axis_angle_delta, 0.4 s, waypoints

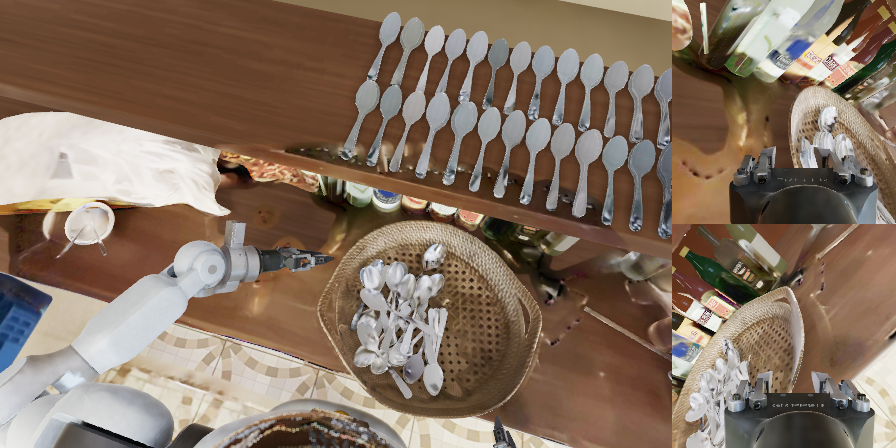R 173 -316 101, 84 9 -53, -35 -65 -67, 47. L 439 123 96, 48 -71 -51, -32 -68 66, 47. Camera 77 0 1050, 42 11 -90, 25 -97 0

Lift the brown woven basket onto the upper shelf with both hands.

right position: 0.1 0.6 -1.3; rotation: 0.72 0.19 -0.66 10.9; gripper: 4.7
left position: 0.5 -0.9 -1.5; rotation: -0.82 0.50 -0.29 7.2; gripper: 4.8
